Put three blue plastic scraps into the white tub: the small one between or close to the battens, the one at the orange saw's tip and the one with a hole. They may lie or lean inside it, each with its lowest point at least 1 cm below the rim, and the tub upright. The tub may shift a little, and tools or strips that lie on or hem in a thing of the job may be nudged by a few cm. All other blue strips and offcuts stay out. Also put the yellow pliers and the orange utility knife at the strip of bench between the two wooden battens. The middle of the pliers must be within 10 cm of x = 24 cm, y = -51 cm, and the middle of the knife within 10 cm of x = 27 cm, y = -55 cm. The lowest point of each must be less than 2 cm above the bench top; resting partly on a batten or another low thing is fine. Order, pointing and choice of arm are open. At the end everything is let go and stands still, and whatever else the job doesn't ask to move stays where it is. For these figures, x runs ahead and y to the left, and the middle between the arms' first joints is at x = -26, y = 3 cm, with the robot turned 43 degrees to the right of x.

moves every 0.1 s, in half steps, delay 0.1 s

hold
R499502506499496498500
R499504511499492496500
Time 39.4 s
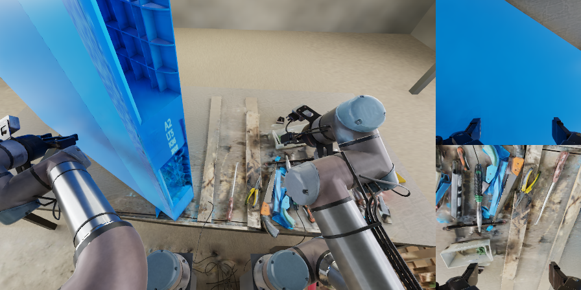C551 R575634362499588548400500498087 L365634367501556583400500502087

R499508521497486492500
R498512530496482488500
R498516540496476485500
R499520547494470482500
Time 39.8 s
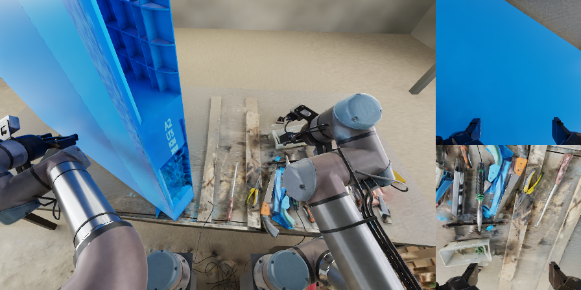C551 R575635364499589546400503492087 L365634367501556583400500502087

R499526557494464479500
R499532564492458476500
R500538571490454475500
R502544577489448473500
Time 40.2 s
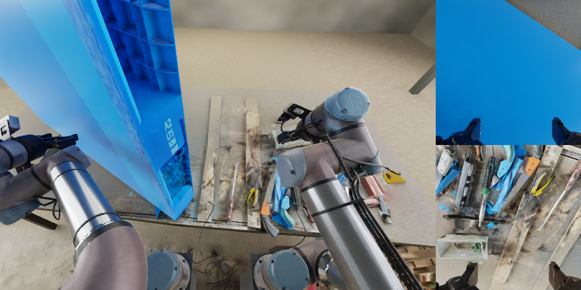C551 R575638371501590543404512477087 L365634367501556583400500502087

R504552583486444473500
R506560589485440471500
R509568592485436471500
R512576597485432471500
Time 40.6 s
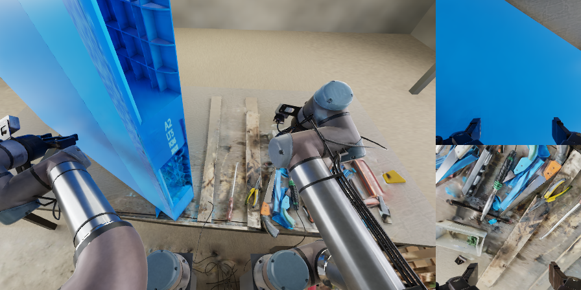C551 R575645381502592538414521454087 L365634367501556583400500502087

R516584599482430471500
R519592599482428471500
R524600598481426472500
R526608599480424475500
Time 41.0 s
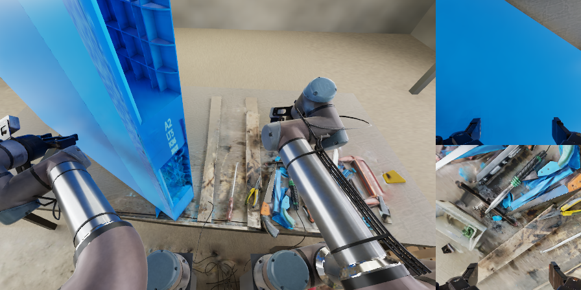C551 R577655393503595532434526430087 L365634367501556583400500502087

R531614598480422475500
R534622595480420478500
R537628590480418480500
R542636586481418482500
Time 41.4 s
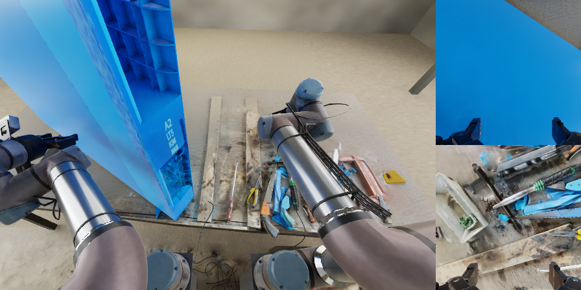C551 R581669404504597525463524410087 L365634367501556583400500502087

R544640580479418483500
R546644576481420485500
R549646569480422488500
R548648561481422489500
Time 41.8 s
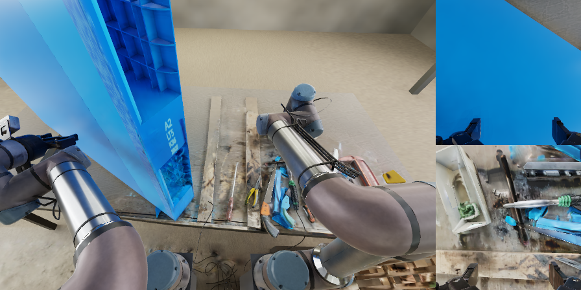C551 R586686414503598517497518402087 L365634367501556583400500502087

R550648555483424491500
R550648547482426494500
R550644542484430495500
R548640536485434497500
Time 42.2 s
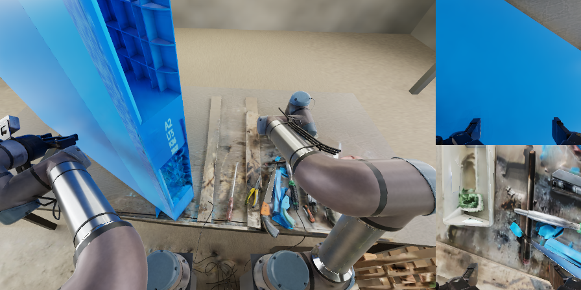C551 R592704420502599511528510404087 L365634367501556583400500502087

R546634530486438498500
R544628524486442498500
R540620519487446500500
R538610513490450500500
